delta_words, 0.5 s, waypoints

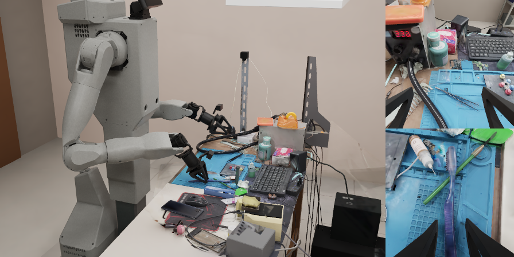R 58 871 1717, 59 80 -11, -19 0 -98, 36. L 177 748 2026, 86 39 -31, -34 -2 -94, 89. Camera 894, 0 34 94, 100 0 0

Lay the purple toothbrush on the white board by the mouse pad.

R right 1 down 3 away 3 tipaway 0 close 36 L left 1 down 2
